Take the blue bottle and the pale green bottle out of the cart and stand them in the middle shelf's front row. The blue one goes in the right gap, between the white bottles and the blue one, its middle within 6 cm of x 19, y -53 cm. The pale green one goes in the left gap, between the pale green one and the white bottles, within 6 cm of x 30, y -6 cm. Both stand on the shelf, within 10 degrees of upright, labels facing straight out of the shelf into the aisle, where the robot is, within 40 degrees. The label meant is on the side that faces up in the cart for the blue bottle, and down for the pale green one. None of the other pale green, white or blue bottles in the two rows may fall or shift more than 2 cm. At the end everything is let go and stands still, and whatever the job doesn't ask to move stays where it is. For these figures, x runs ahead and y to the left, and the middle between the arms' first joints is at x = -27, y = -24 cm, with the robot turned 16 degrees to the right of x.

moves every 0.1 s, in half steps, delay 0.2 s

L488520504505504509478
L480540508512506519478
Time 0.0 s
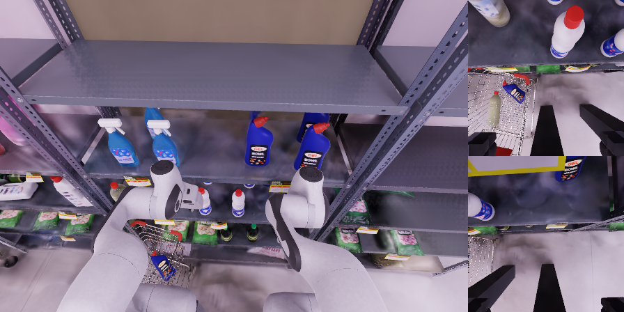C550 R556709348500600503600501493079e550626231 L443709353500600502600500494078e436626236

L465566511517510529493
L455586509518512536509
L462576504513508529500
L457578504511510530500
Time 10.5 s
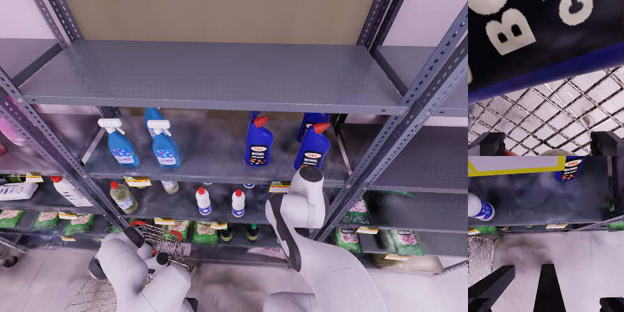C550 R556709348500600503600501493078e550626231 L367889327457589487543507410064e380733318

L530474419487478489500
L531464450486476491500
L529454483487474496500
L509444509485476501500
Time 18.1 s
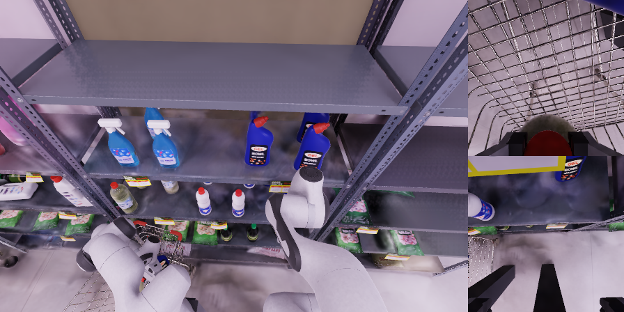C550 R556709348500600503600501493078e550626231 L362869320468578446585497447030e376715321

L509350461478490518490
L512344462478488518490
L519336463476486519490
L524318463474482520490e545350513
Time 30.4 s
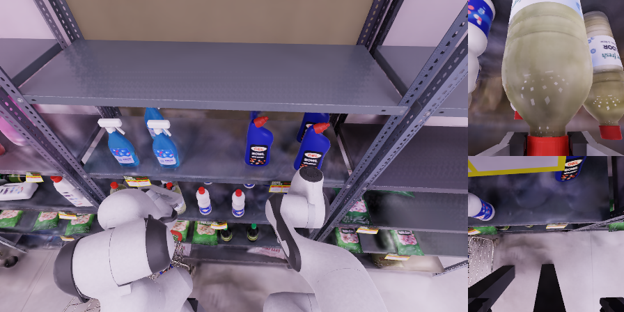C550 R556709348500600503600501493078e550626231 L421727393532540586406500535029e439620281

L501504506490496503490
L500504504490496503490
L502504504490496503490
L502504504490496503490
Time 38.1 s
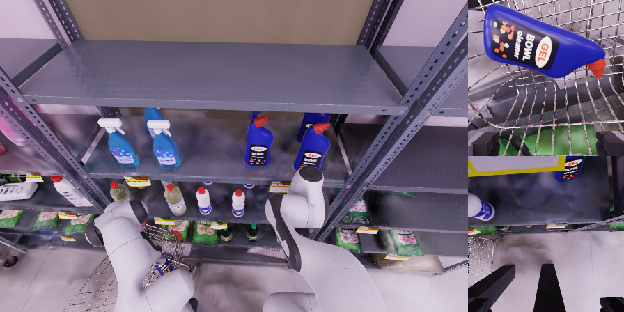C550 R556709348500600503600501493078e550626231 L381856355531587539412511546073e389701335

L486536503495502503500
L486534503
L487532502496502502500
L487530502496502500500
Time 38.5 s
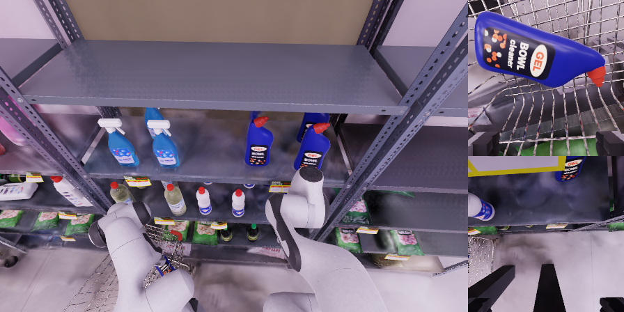C550 R556709348500600503600501493078e550626231 L380860355530588537412510547073e390705336

L490526503
L492520506
L492516506
L495512507
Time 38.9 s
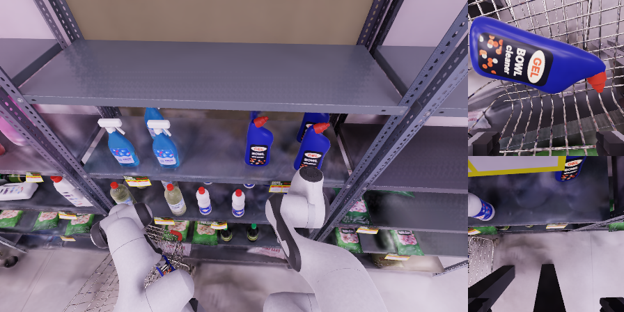C550 R556709348500600503600501493078e550626231 L379862354530588536413510548073e390707336

L494512505
L494512505
L496510505
L497508504
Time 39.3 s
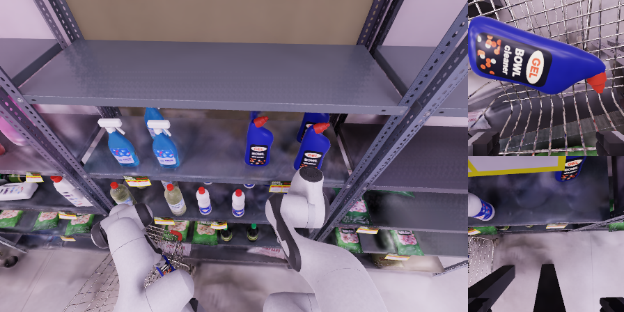C550 R556709348500600503600501493078e550626231 L379863354530589535413511548073e390708336

L498506501
hold
hold
hold
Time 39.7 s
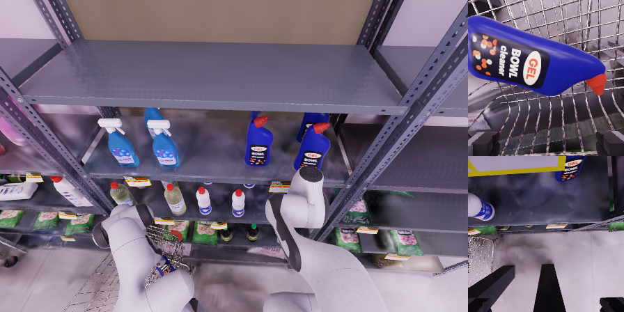C550 R556709348500600503600501493078e550626231 L378864355530589535413511548073e391710336

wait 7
L505520511
L511544521500498500500
L516570532
L524592537500496500500
L524590533
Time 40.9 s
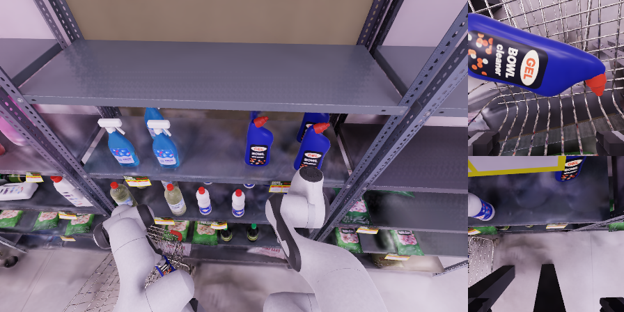C550 R556709348500600503600501493078e550626231 L379867357530589535413511547073e392713336

L524592528
L520592526
L516580519502500504500
L513570511
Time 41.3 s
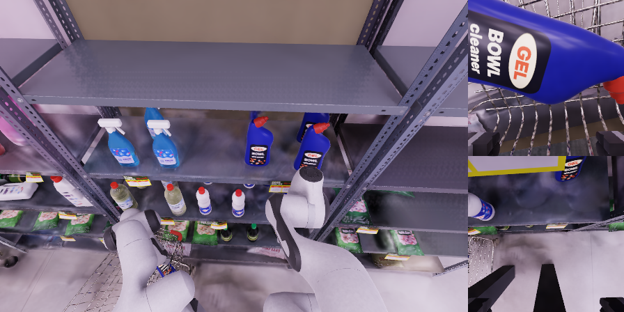C550 R556709348500600503600501493078e550626231 L382877360531589535412512547073e396723336

L511552495504508503500
L506538481504514503500
L510526459504526503500
L514518444504536500500
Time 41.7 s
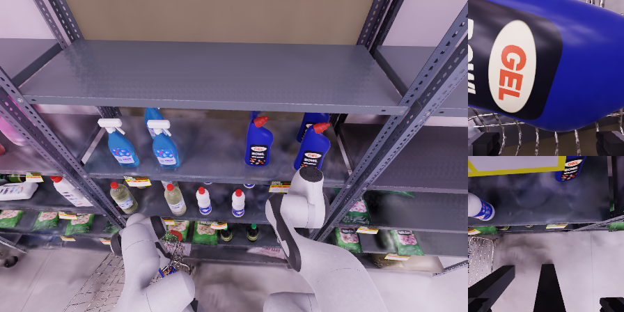C550 R556709348500600503600501493078e550626231 L385886360531589534413511549073e399732334

L521512426505544497500
L528508409504548495500
L529508395503550496500
L530506388500552496500
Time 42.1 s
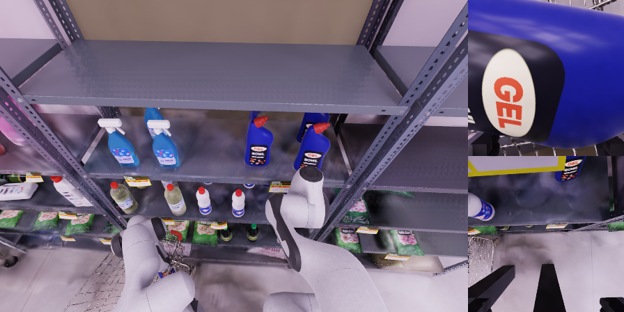C550 R556709348500600503600501493078e550626231 L387888354535589530423510562073e399733333

L528502389502550495500e485496492
L526500392502550495500e482496491
L521498397504546494500
L518496399506544495500
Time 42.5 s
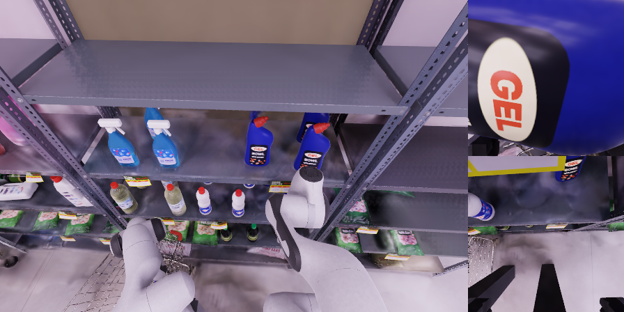C550 R556709348500600503600501493078e550626231 L389889340542589519441511580073e398734333

L511496400507538496500
L508498402509534495500
L503496413509526495500e459498472
L499492424512518496500e452494468
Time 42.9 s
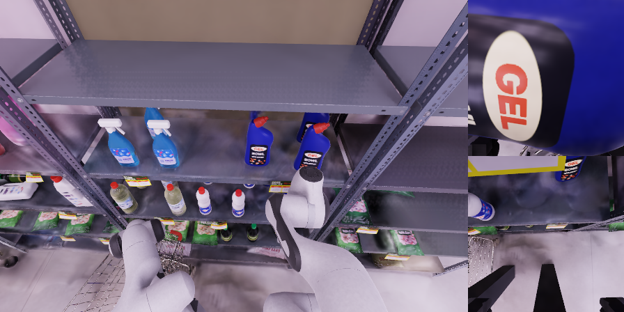C550 R556709348500600503600501493078e550626231 L391889326544589509460511591073e397734332

L492476462513498498500
L488460495513482500500
L485450519513466503500
L484444535513454503500e433438474
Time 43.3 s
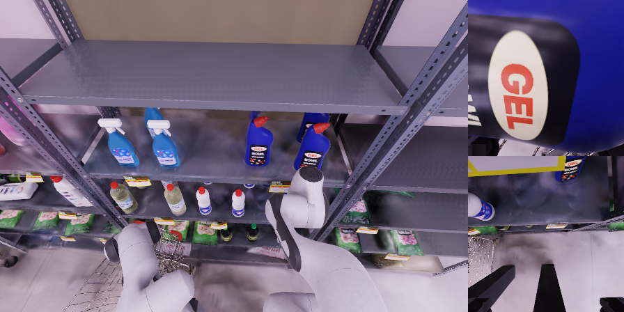C550 R556709348500600503600501493078e550626231 L389889316546589508467509594074e393733329

L484448535511448503500e432442468
L487456531511446503500
L486464525508444503500
L486470521506444504500
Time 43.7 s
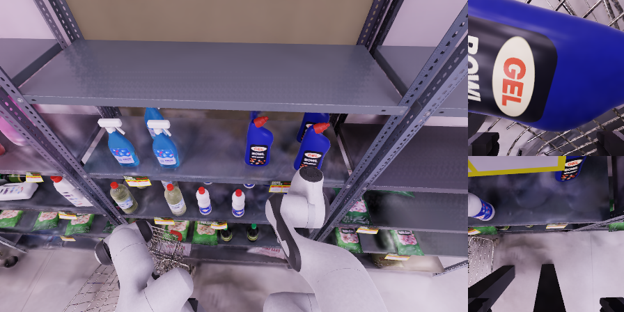C550 R556709348500600503600501493078e550626231 L385884320541589520448505585074e386729326

L488474520505446504500
L488476520504446503500
L488478520504446503500
L488480520504444503500
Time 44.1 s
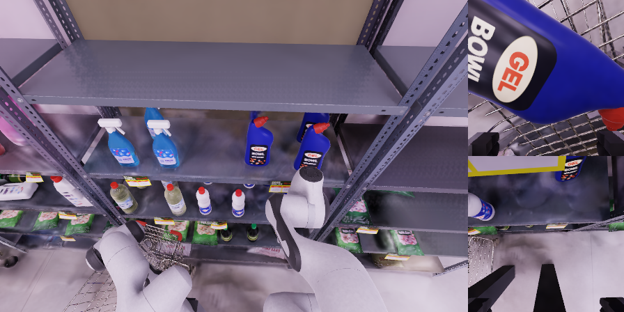C550 R556709348500600503600501493078e550626231 L382882323532590531426503567074e381726322

L487482518503444501500
L488484515503444501500
L486484516501444502500
L486486516501444502500
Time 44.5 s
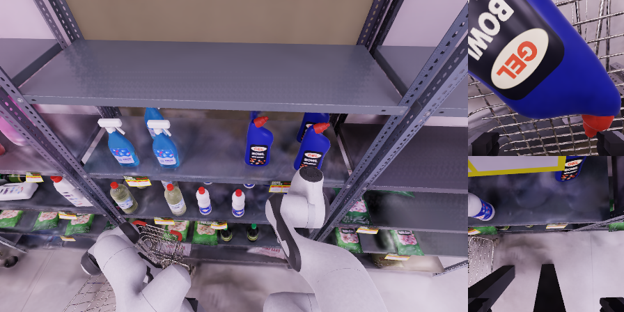C550 R556709348500600503600501493078e550626231 L380882325520590538409502542074e377725319

L486486516501446502500
L486488516500450500500e486488487
L485488514500456500500e488488490
L485488514500458500500
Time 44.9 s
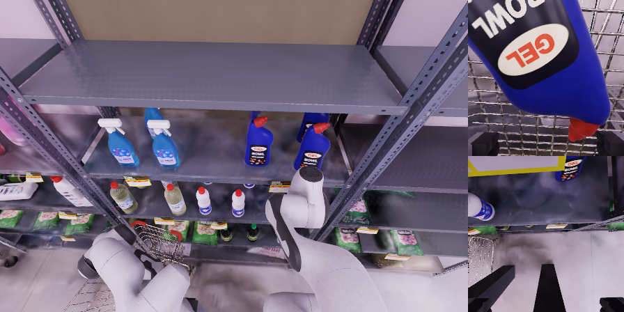C550 R556709348500600503600501493078e550626231 L378881326509591541401502516074e376725317

L489488514503470501500
L493490513503482501500
L495490512503488501500
L494490510503492501500
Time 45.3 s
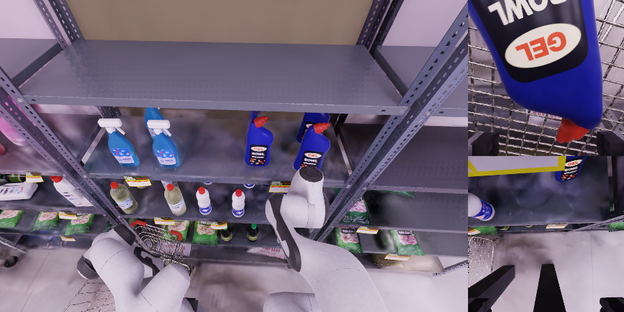C550 R556709348500600503600501493078e550626231 L377881326503591541400502502074e375724317

L494490510503492501500
L494490510503494501500
L496490509503494501500
L496492506
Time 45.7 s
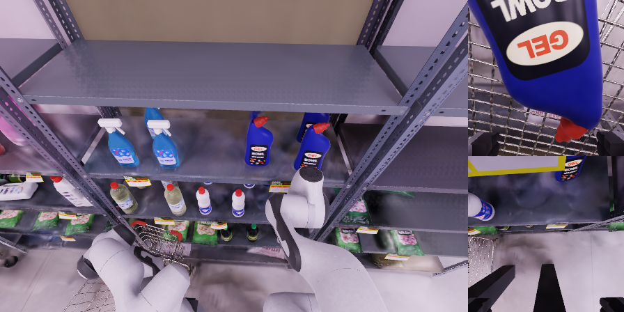C550 R556709348500600503600501493078e550626231 L377881327502591541400503500074e375724316

L500496500
L503498496
L504498495
L505498497
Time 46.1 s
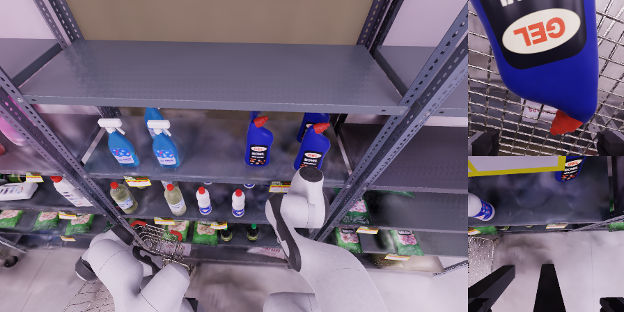C550 R556709348500600503600501493078e550626231 L376880328501591542400502497074e374724316

hold
hold
hold
hold
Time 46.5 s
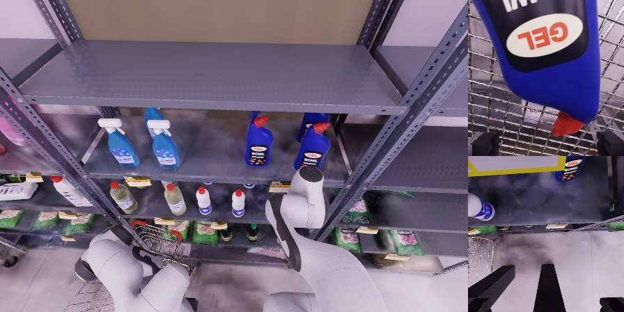C550 R556709348500600503600501493078e550626231 L376880328501591542400502498074e374723315

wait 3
L486512498501492502500
L471522497503484505500
L458532497504476507500
L453542497504474507500
L459546494505476506500
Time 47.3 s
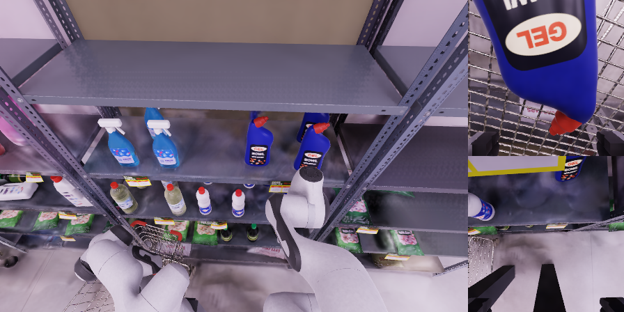C550 R556709348500600503600501493078e550626231 L375880328499591542400502493074e374723315

L472550499505478506500
L481550503506480504500e519552497
L488548508506484504500
L491544509508486503500
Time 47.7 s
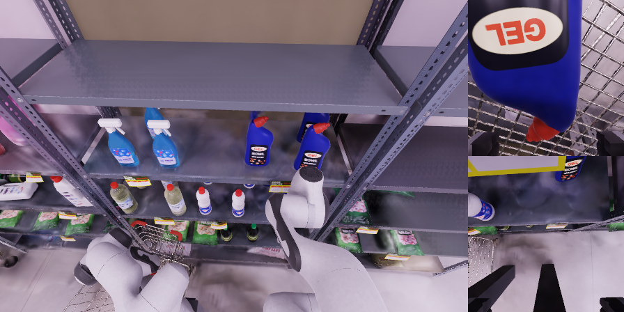C550 R556709348500600503600501493078e550626231 L370883327491590542402499482074e373726313

L491542509508486503500
L492540511508486503500
L492540511508486503500
L494534510505490502500
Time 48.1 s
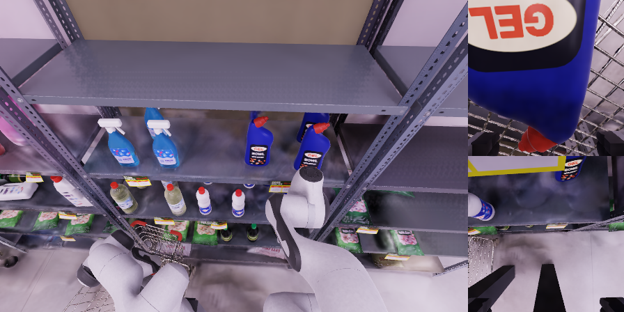C550 R556709348500600503600501493078e550626231 L369886328488589543403499475074e374730312

L496530509505494502500
L497524508505496502500
L497522508504496500500
L497520508
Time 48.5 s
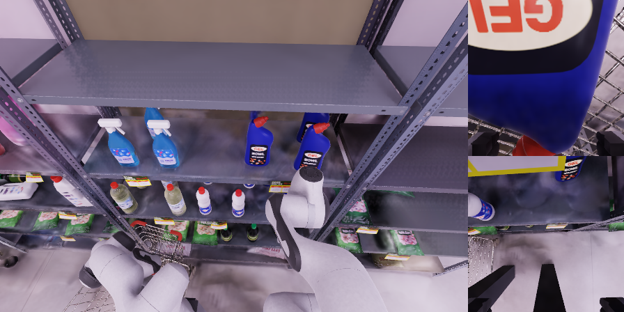C550 R556709348500600503600501493078e550626231 L369888329485589543404498471074e375732311

L497520508
L499518507
L502514504
L502508499
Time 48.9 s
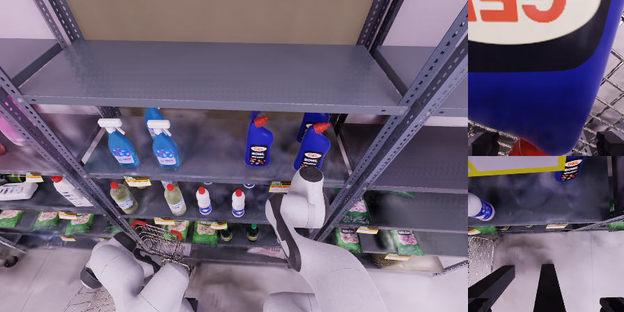C550 R556709348500600503600501493078e550626231 L368889329485588544405498470074e375733311

L502504495
L504502491
L504502491
L505502493
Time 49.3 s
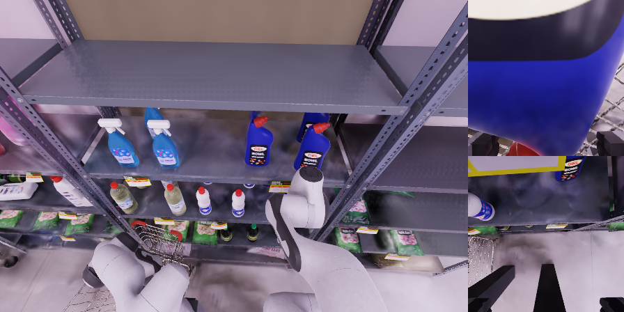C550 R556709348500600503600501493078e550626231 L368890331484588545405498469074e377734312

L504500495
L505500497
hold
hold
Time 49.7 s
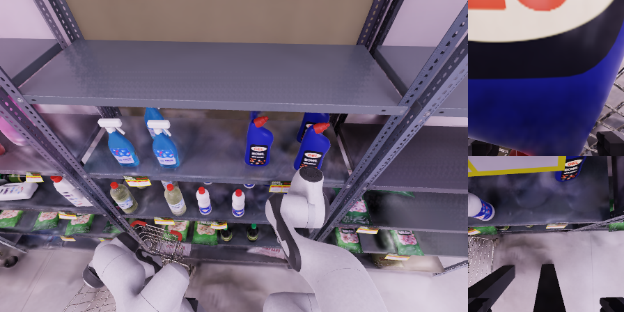C550 R556709348500600503600501493078e550626231 L368891330484588545405498470074e377735312

L499496503
L497494504
L496494505
L494494505
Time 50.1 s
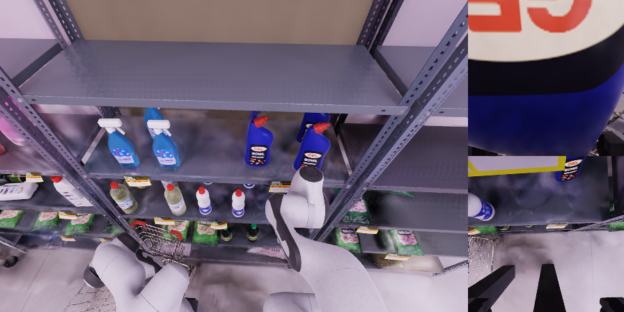C550 R556709348500600503600501493078e550626231 L369891329485588544405499470074e377735312

L494494505
L496494505501500502460
L496494505501500502460
L495494503500500500460
L496494500500500500460
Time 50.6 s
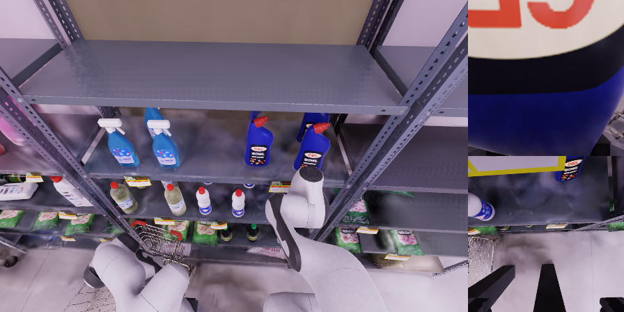C550 R556709348500600503600501493078e550626231 L369891329485588545405499470053e377735312

L496494500500500500460
L496494500500500500460
R515504499505498504500 L499486503505506502490
R530508498510498511500 L505476504510510502490
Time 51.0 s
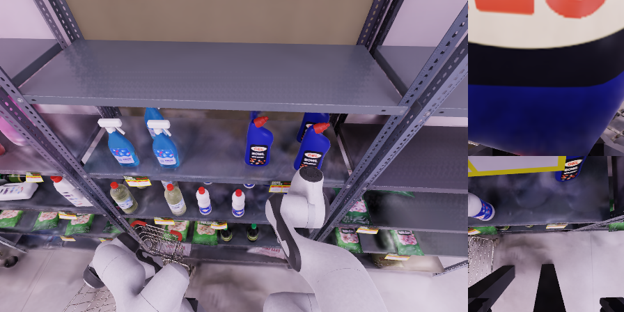C550 R556709348500600503600501493078e551626231 L369891330485588545405499470049e377735312

R548514498515494517500 L510464506520516503490
R561516496520494521500 L514454506525520505490
R569518494524492526500 L520444503532524506490
R571518493527492527500 L521436501537528506490
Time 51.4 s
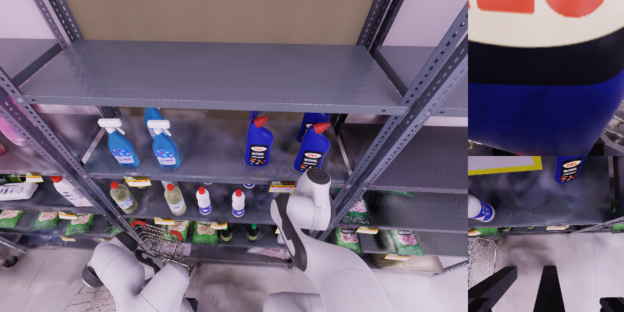C550 R561711348494600507600507495078e552627230 L370888331488584553403500477049e375732311

R571518493527492527500 L523430497541532506490
R570518491529492526500 L524428494541532506490
R569518494529492526500 L522430491543532505490
R569518494529492526500 L521432489542532503490
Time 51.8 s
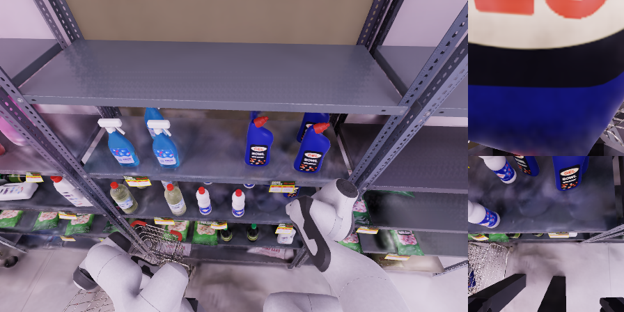C550 R571714348481597516598519499078e556628228 L373881331496574567400502491049e372728309

R568516497529492526500 L516434487544530502490
R567518499526492525500 L511434487545528500490
R566518502526492525500 L512428494544528498490
R568518506525492523500 L513420498543528496490
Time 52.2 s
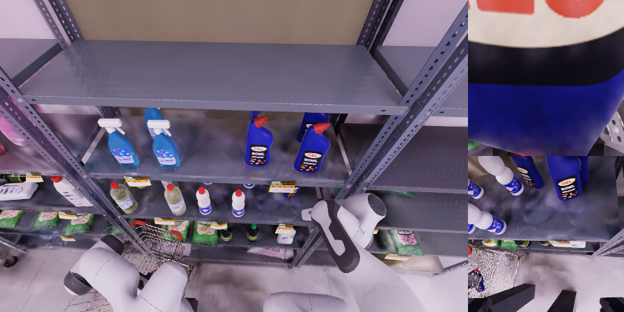C550 R582716345467591527594532505078e561629226 L377872330509558581400504509049e368725305

R568516510523492522500 L516410510538528496490
R565516514521492519500 L516400519533530494490
R554512513514492515500 L514410518525524496490
R545510513511492512500 L514408522521524496490
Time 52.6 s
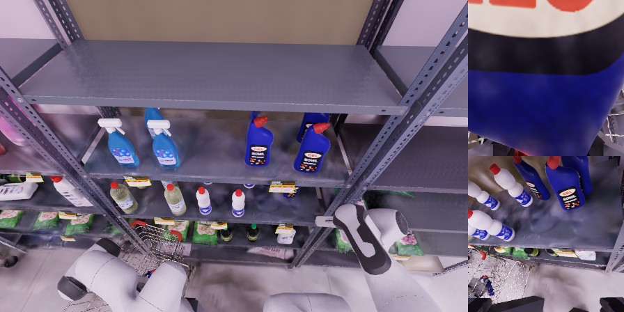C550 R592719344455581537589544513078e567630226 L380861329525539589403503526049e366723301

R539508511508492512500 L517404525518524495490
R539506509508494512500 L523398527517528494490
R530504507506494508500 L517422520511520495490
R528504506505494506500 L519420524509520495490e500436518
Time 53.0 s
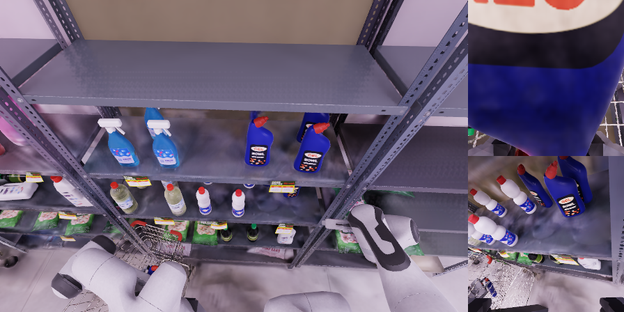C550 R598721344449575541586549518078e573630229 L382849333537528588408502538048e364716302

R525502505505494506500 L521416528509520495490e501432520
R528504506506494508500 L525404532511522495490
R523502506505496506500 L519420528509516495490
R517500507502496504500 L521416532507516496490
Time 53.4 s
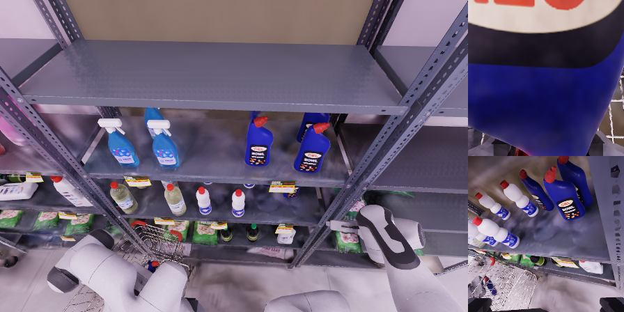C550 R601722344445572543584551521078e575630230 L385839336548523585413502549048e364708305

R510500506 L525412535506516495490
R506498508 L528404537508518494490
R505500506 L521420532506514495490
R505500506 L522418534505514497490
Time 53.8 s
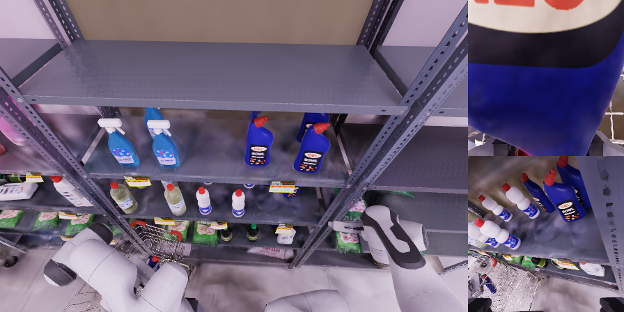C550 R603722344444570544583552522078e577630231 L388829340556519581418503557048e366700308

R507500505 L525412535505514497490
R506500504 L530402536506516495490
L523420531506512495490
L524416530507510496490
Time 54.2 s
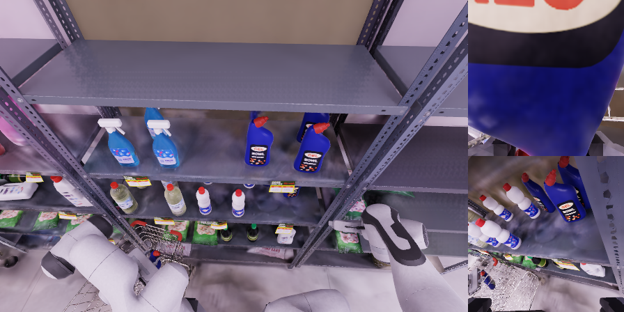C550 R604722345443570543582552523078e577630233 L391819344563516576422503563048e368691311

L525412532507510496490
L531404534506512495490
L524420528504510495490
L525416527505510497490
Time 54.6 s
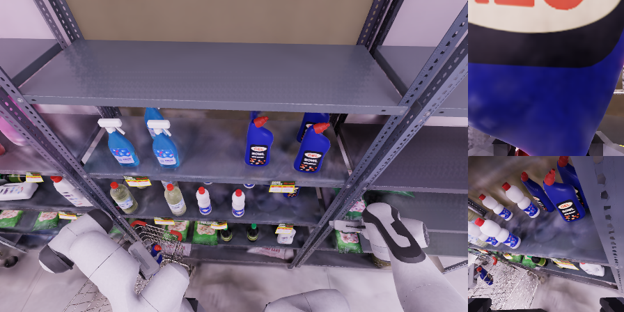C550 R604722345443570543582552523078e577629234 L395808348568513573427503568048e371682313

L528410528507510496490
L533400530508510494490
L526418525506506495490
L529416526506506495490
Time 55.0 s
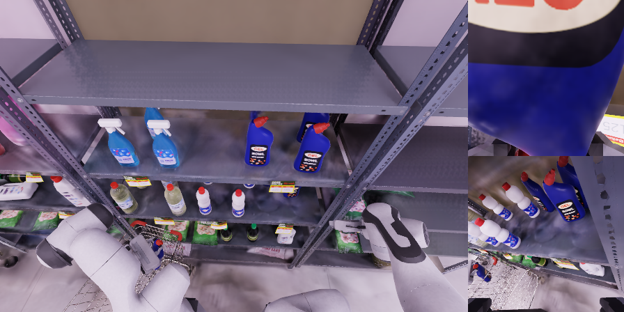C550 R604722345443570543582552523078e577629234 L399798352572510569431503572048e375674314

L531412525508506494490
L536402526510508493490
L529420521509506495490
L533416521509506495490
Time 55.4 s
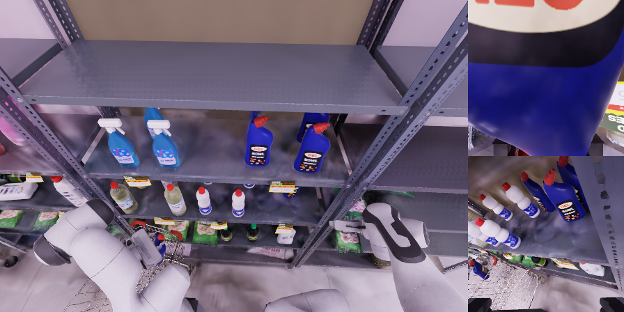C550 R604722345443570543582552523078e577629234 L404786355575505566434503575048e379665313

L538414521508506494490
L546404524509506491490
L535422520508504494490
L541422519510502493490
